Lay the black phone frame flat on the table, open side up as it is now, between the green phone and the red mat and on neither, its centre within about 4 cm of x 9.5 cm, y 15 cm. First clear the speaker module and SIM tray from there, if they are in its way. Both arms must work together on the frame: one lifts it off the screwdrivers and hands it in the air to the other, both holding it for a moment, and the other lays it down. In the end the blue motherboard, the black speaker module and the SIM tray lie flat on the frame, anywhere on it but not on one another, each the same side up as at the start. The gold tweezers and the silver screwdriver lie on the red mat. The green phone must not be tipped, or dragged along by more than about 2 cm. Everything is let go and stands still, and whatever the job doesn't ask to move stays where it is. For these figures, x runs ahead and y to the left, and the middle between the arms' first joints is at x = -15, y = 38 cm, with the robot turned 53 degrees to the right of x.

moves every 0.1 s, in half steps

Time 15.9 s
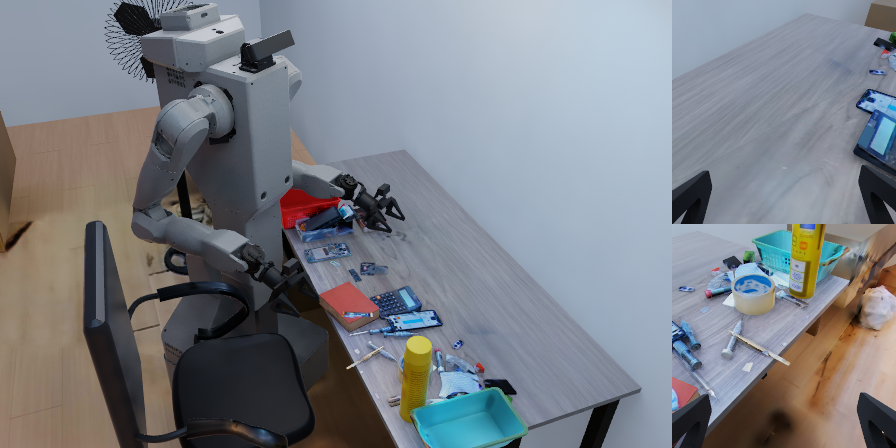C534 R482791571577534446443496418089e353781665 L551790671577534447444499417089e417782757

L507498486511514498500
R497504495 L508494476514520495500
R495504496 L517490472522528493500
R497502495 L517486474517524493500
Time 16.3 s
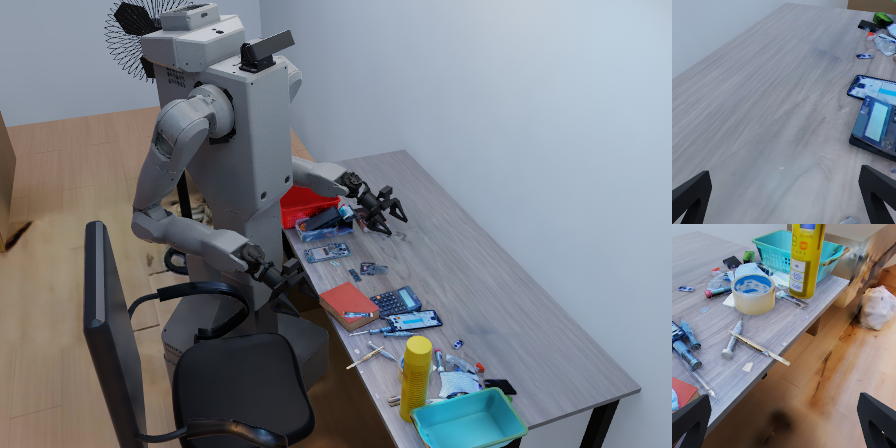C534 R482791571577534446443496418090e353781665 L552790668570539440433507426089e427783763

R497504495 L520488465524534493500
R497504495 L524490453532544490500
R498502497 L526492442538554489500e686490568
L537488441543558485500e716476566
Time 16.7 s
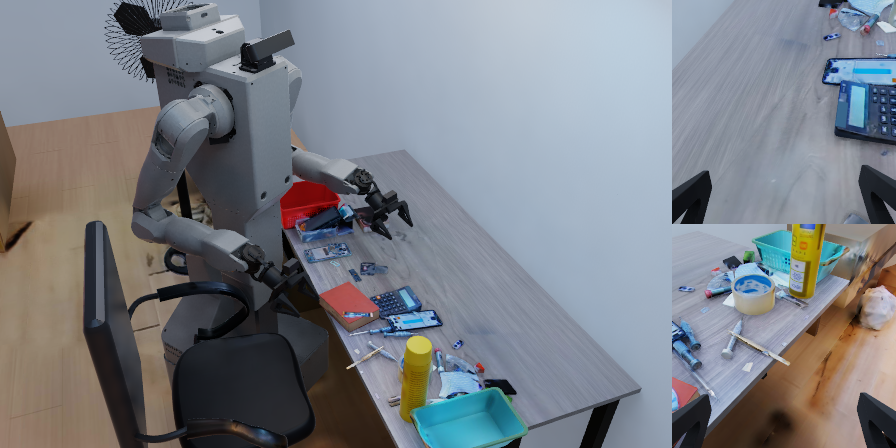C534 R482791571577534446443496418090e353781665 L554790661556547432418519446089e447783772

L538492435549564484500e739460558
L541494429554570483500e762442545
L543496428556570484500e767430527
L550496430558570482500e767418510
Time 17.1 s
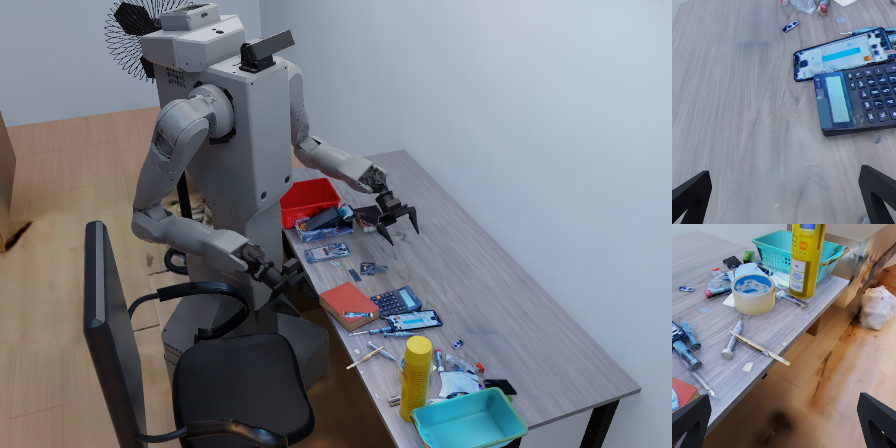C534 R482791571577534446443496418090e353781665 L556790651539557428408530474089e472780777

L553500433558570482500e758410490
L553504433559570484500e749404472
L556508433561570483500e738402453
L560510431563572482500e733398434
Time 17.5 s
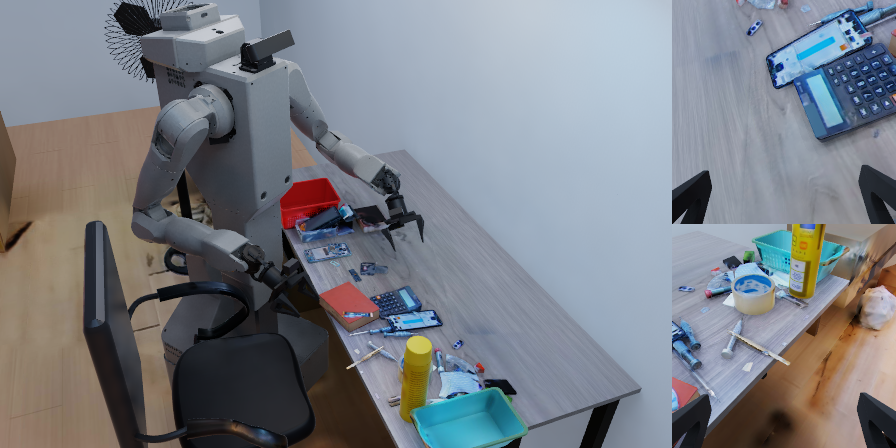C534 R482791571577534446443496418090e353781665 L558792643526567430407536500089e493774775

L562514427567574481500e726396413
L564516420569578480500e720394390
L566518419570578479500e709396373
L566518426567572481500e688402375
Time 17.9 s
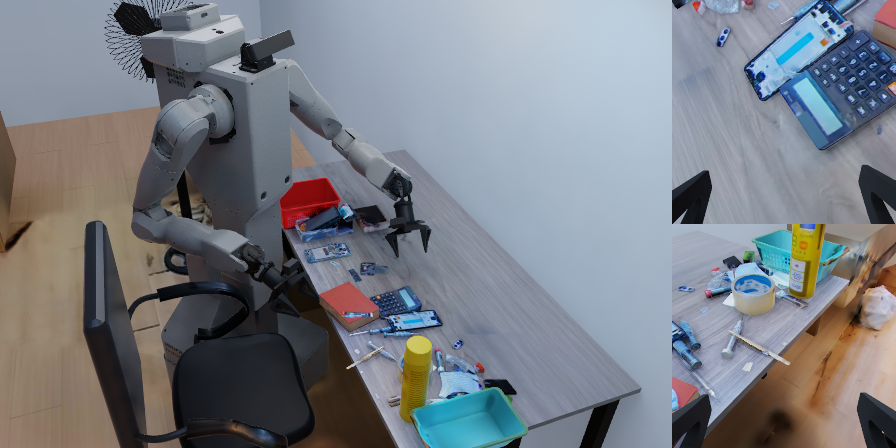C534 R482791571577534446443496418090e353781665 L559794635514575436410537523089e508769768

L569520424569574480500e678402360
L568516433564568481500e658408367
L569518427566570480500e649408349
L568512433561564480500e632414356
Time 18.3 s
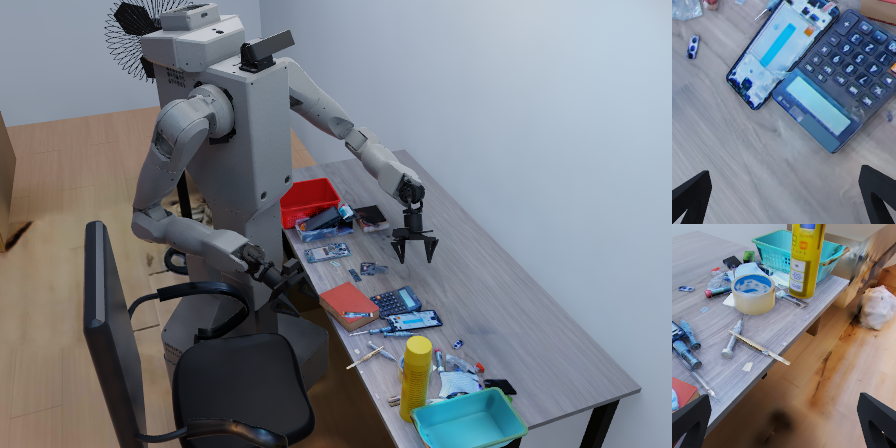C534 R482791571577534446443496418090e353781665 L563797628505584446418534546089e521763758

L566514422563568479500e624414334
L558510429557560481500e605422347
L561512418560566481500e597420326
L561512408561570480500e586416302
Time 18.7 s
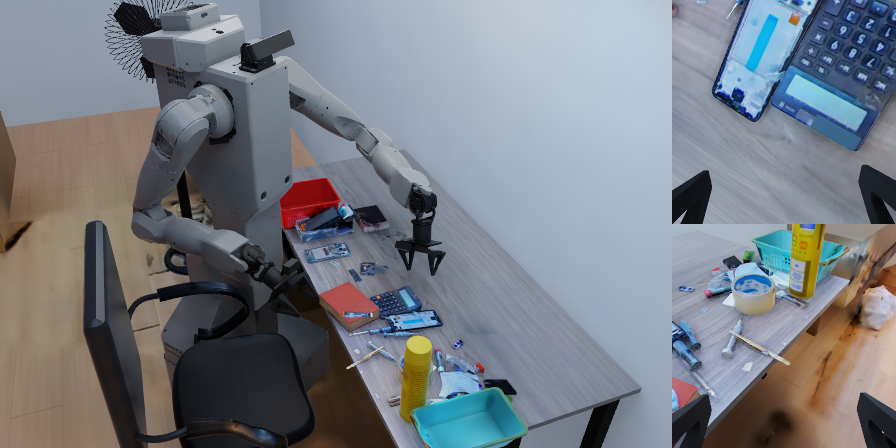C534 R482791571577534446443496418090e353781665 L566801621499593462432527568089e530758743

L560514399561572480500e574414288
L558514393563574482500e559412277
L554522394558570482500e540416277
L551528393554564483500e521422281
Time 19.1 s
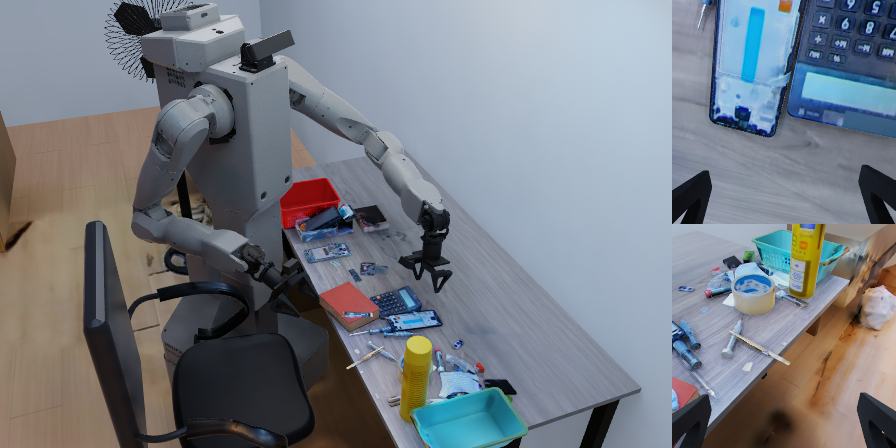C534 R482791571577534446443496418090e353781665 L571807611495599484454512588089e536751722

L547536405542550484500e504438309
L536542418530536487500e489454341
L524544443519522492500e484474390
L511542466508510494500e484492436
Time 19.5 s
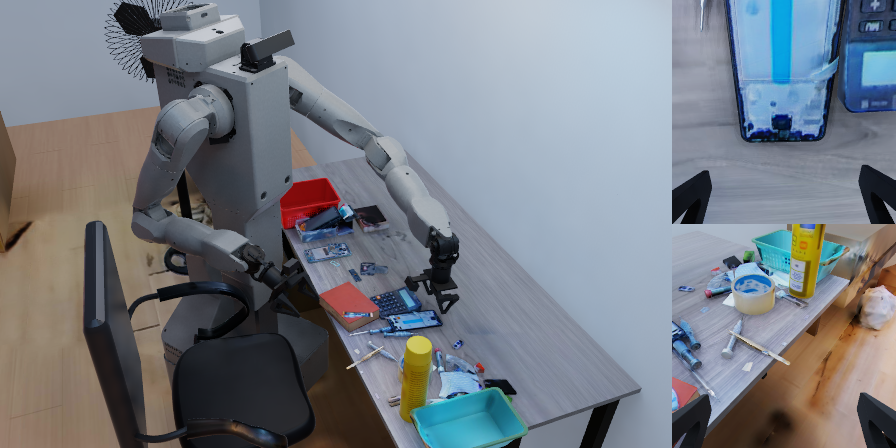C534 R482791571577534446443496418090e353781665 L576813599500600499472501596089e536744700

L500522486
L502512506
L506504508
L505500504
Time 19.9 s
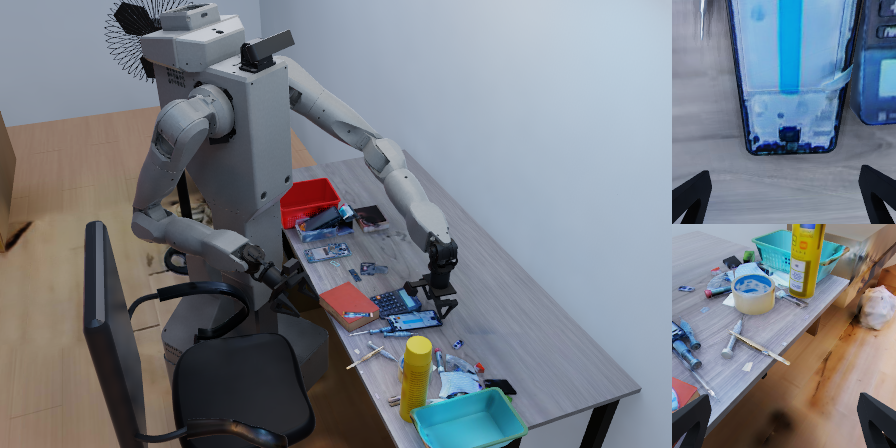C534 R482791571577534446443496418090e353781665 L576816598500600500473500596089e535745698

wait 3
L498504501
L495510503
L493514504
L493516507
L492516506
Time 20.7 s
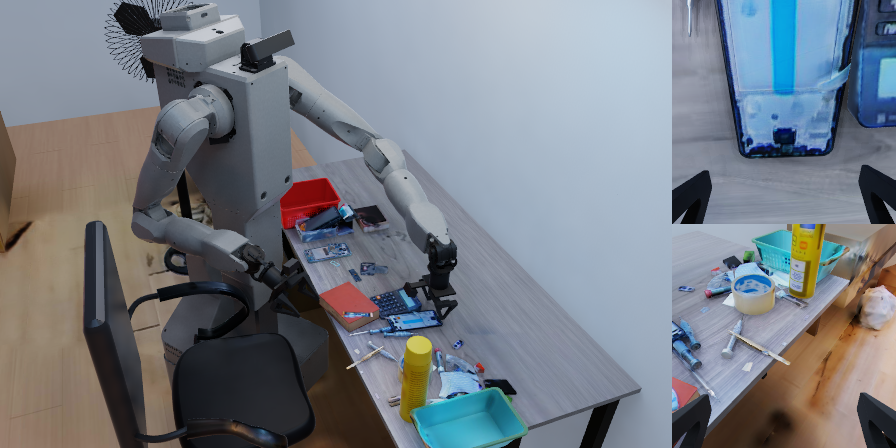C534 R482791571577534446443496418090e353781665 L576818599501600500473500596089e535745698

L494514502
L497514499
L499512498
L498516501
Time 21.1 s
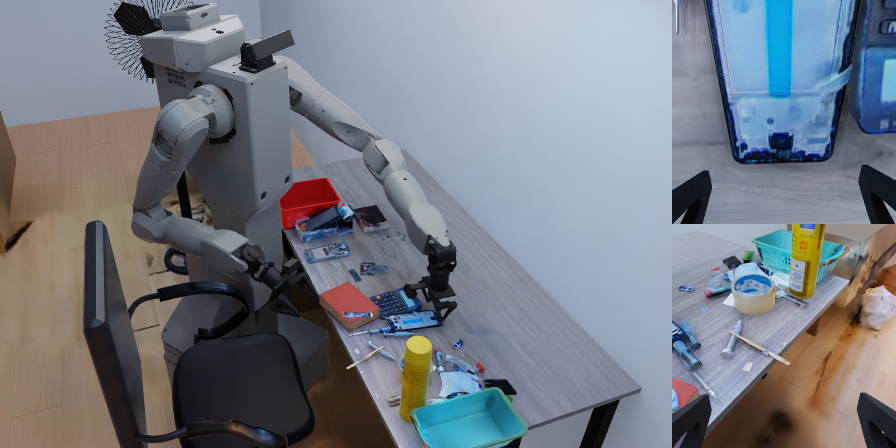C534 R482791571577534446443496418090e353781665 L576820600501600500472500596089e534746699

L496518498
L493516497
L493516497
L496516498
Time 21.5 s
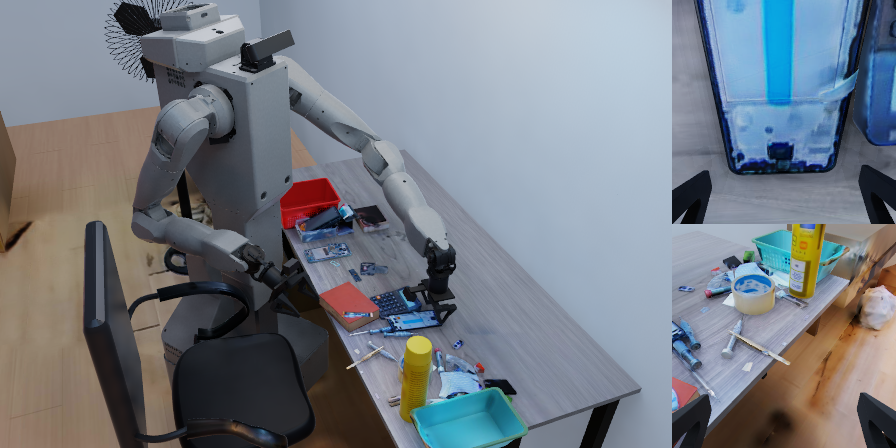C534 R482791571577534446443496418090e353781665 L576823600501600500472500596089e533747698

L496516498
L496516498
L496516498
L496516498
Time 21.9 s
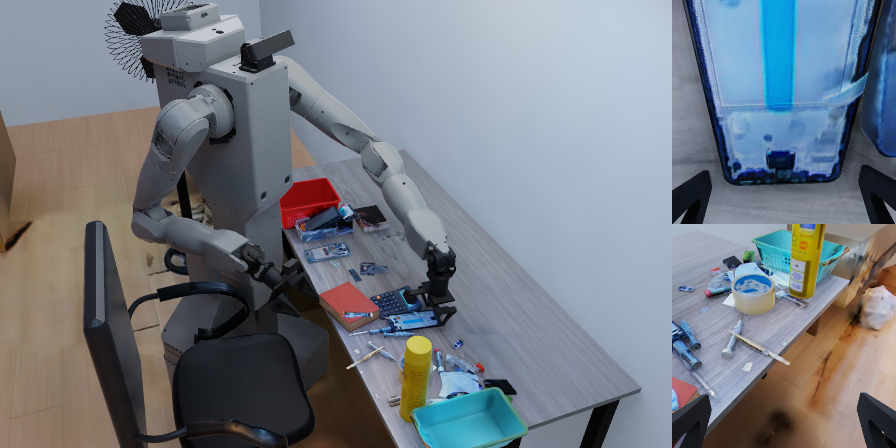C534 R482791571577534446443496418090e353781665 L576825600501600500472500596089e533747697

L496516498
L494516499
L496514498
L495514496
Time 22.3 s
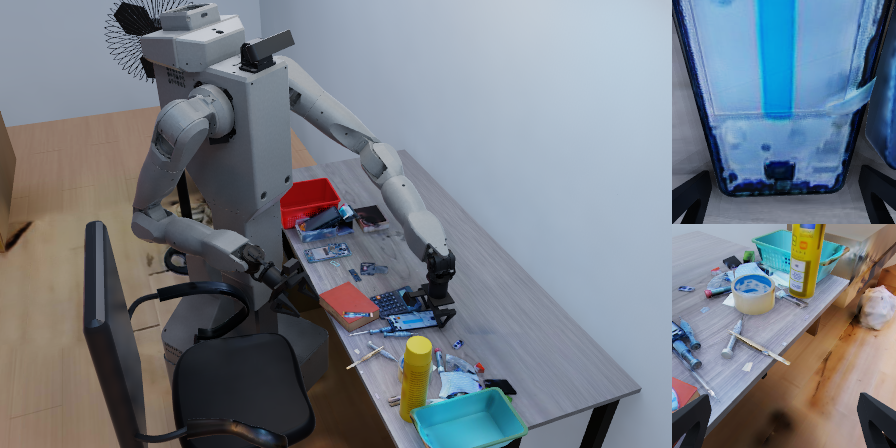C534 R482791571577534446443496418090e353781665 L576827600501600501472500596089e532748696

L500500500
hold
hold
hold
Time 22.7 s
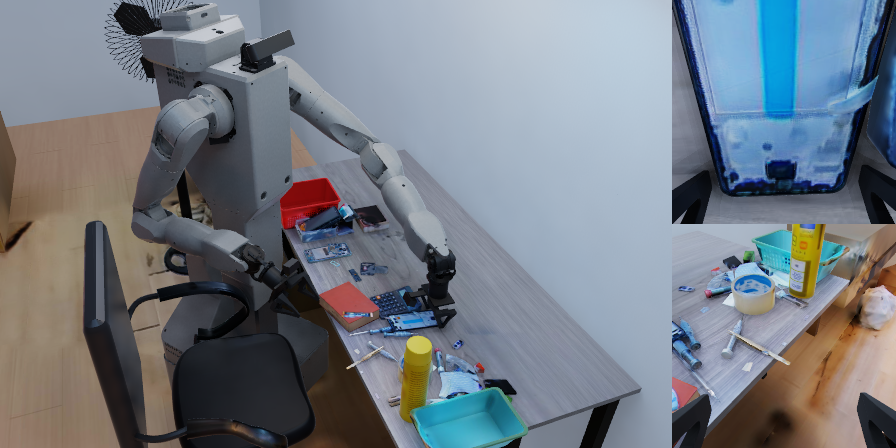C534 R482791571577534446443496418090e353781665 L576827600501600500472500596089e532748696

L497504499501500502468
L497504499501500502468
L498500497500500500481
L500502500500500500485
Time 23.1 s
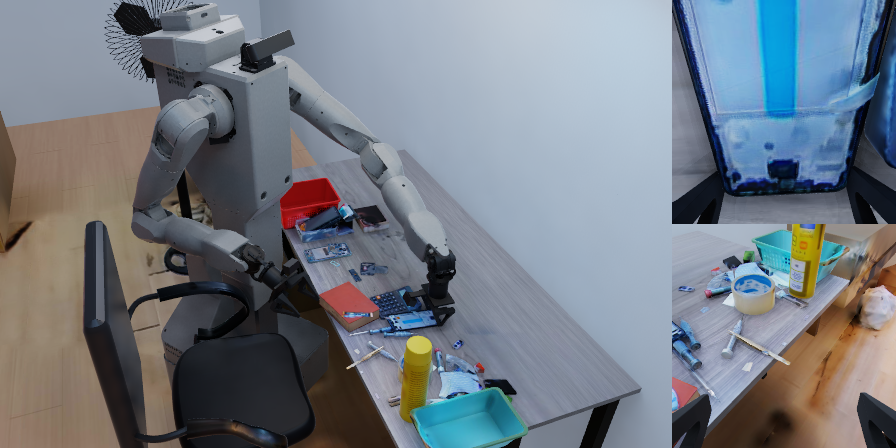C534 R482791571577534446443496418090e353781664 L576827600501600501472499596073e532748696

L500502500500500500485
L500502500500500500485
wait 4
R512504514501484504500 L500486500
R525508526501468509500 L499470498
R531510528501462512500 L494442502502498499490
R531510525499462513500 L491422504
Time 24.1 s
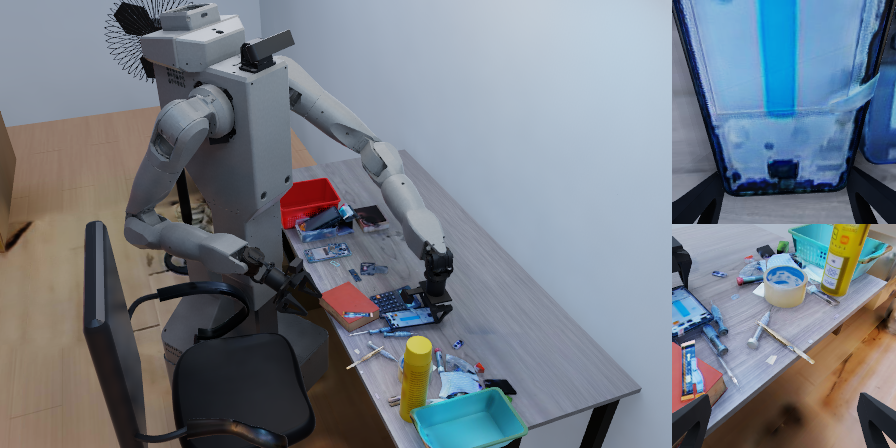C534 R486793576584539462461495408090e349782654 L573823601501600503472498596073e533747698

R533510531501462512500 L487410509499496498490
R531512528501462512500 L488404511498494497490
R530512526501462512500 L470422523499490496490
R530512526499462513500 L452444530501490494490
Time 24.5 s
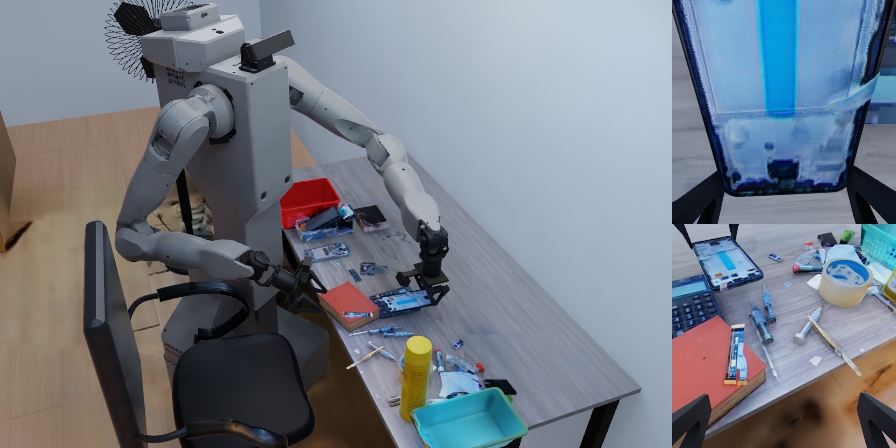C534 R493795583588546486488494401090e347781637 L569807603503600502466499594073e538745706

R531510525499462513500 L435468539503488493490
R531508525501462512500 L426486545503486493490e516496556
R532508522501462512500 L421498551504486495490e516492556
R531508520501462512500 L424492551504486495490
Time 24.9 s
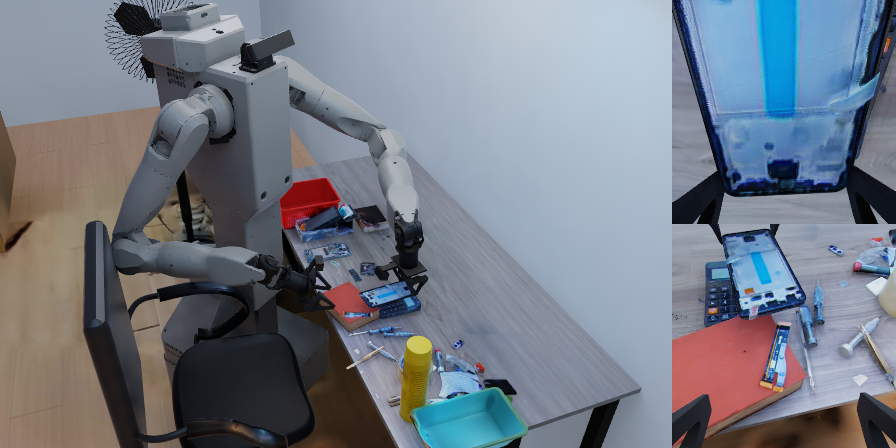C534 R499798591584553511516496401090e350780618 L553806612507600505457498590073e540745716

R531508520500462510500 L440482540501488494490
R531506520498462511500 L449486532501490494490
R531508520498464511500 L472492519e517476515
R531504518500464510500 L490494507e521468503
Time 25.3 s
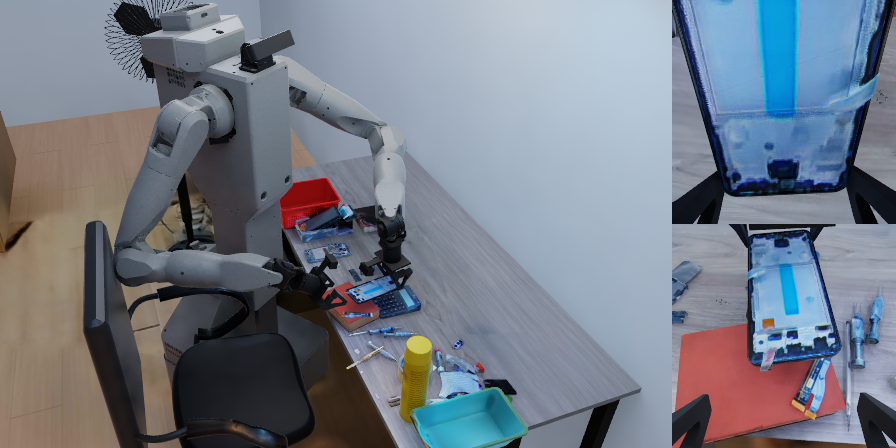C534 R504801598573559534542500409090e357777602 L543806617509599507452498588073e541744721

R521500503499480506500 L506488501
R510496491 L514478493
R500498493 L506486498
R496502501 L501494502
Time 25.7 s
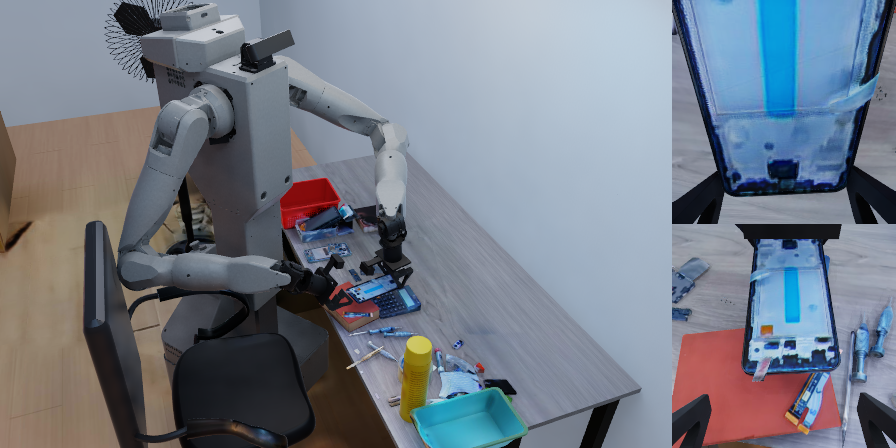C534 R506800597570561537547500412090e362776596 L545804617510599506452499588073e543742721

R497502502
R497504502
hold
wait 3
R523506509
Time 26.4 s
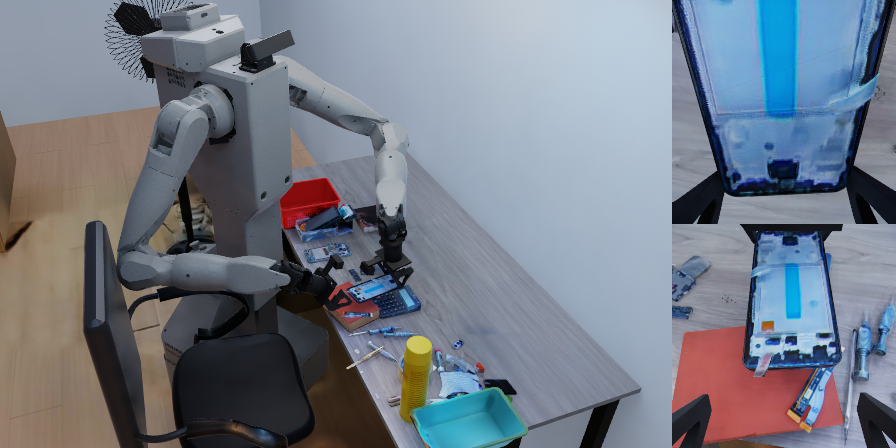C534 R506801597570561537547500412090e362777596 L545804617509599506452499588073e543742721

R546512518500498500500
R559512523
R562502516499498496500
R546506510
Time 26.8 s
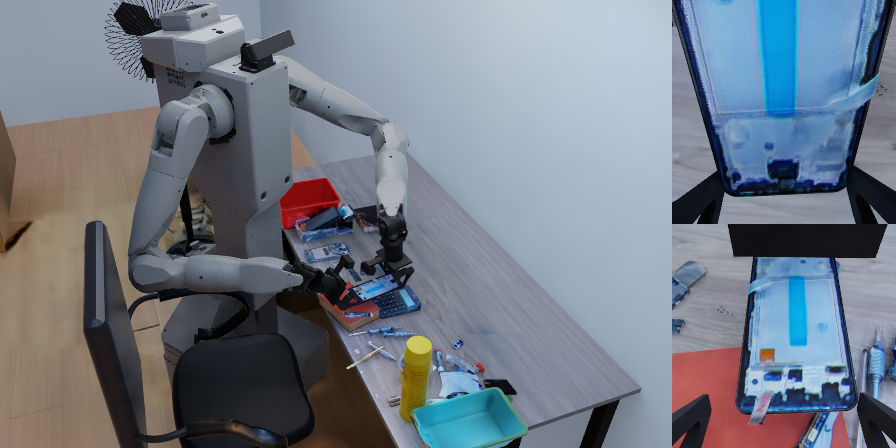C534 R514804602569561539549500413090e369779597 L545804617510599507451499587073e543742722

R532508508
R515506504500502500469
R508502502500502500469
R504498502500500500482
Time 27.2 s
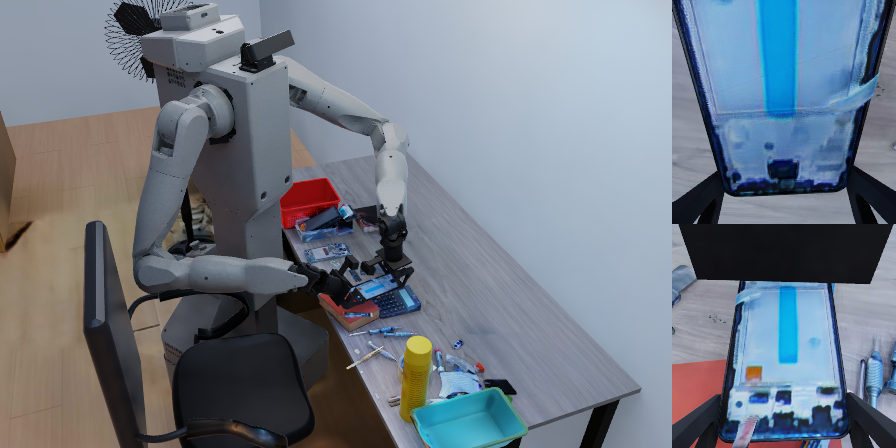C534 R517805602570561538549499413074e372780598 L545804618510599507452498588073e543742722

R504498502502500499485
R502500503502500499485
R502500503501500502485
R504498502
hold
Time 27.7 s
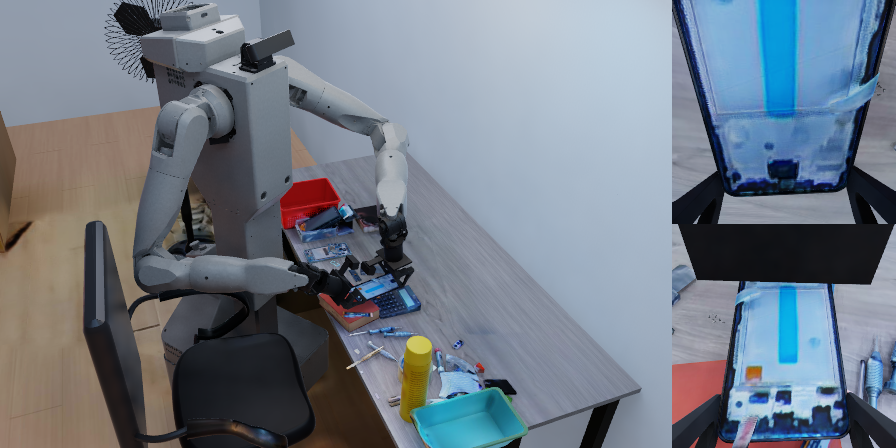C534 R517805602570561538549499413074e372780598 L545804618510599507452499588073e543742722

hold
hold
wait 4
L499500498500502500516
L499500498500502500516
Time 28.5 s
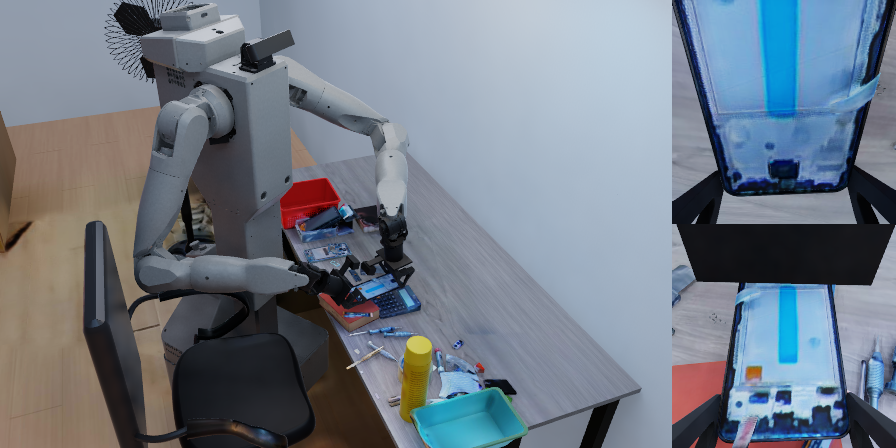C534 R517805602569561538548500413074e373780598 L545804617510599507452499588080e543742722

L499500498500500500513
hold
R499498496 L502500503
L502500503
hold
L515484512
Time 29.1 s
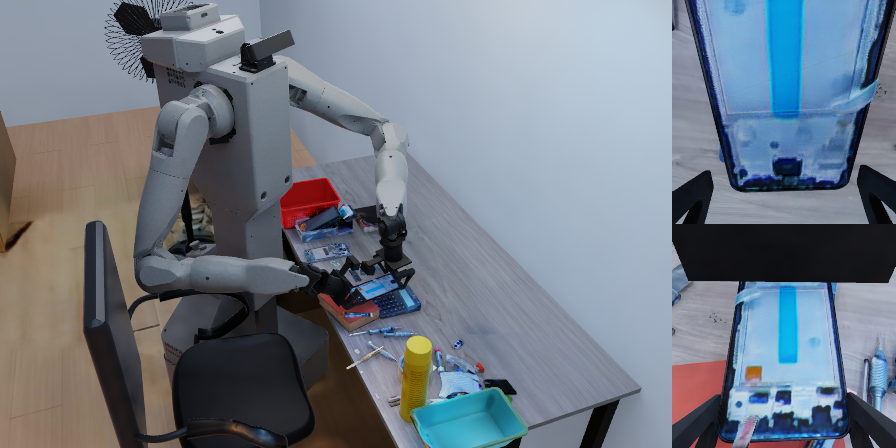C534 R517806602569561538548500412074e373780598 L545804617510599506452499588087e543741722

L528466520
L512464547498502501500
L495474571497504502500e524462575
L451508591497506507500e514478592
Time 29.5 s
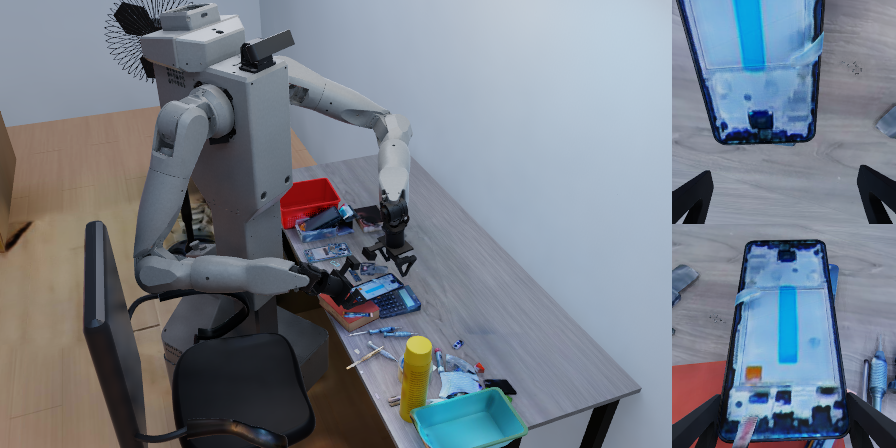C534 R517806602569561538548500412074e373780598 L545797625508600503454501589087e546737731

L430536600498506508500
L410558592498508508500
L401572589500508510500
L402574580498506508500
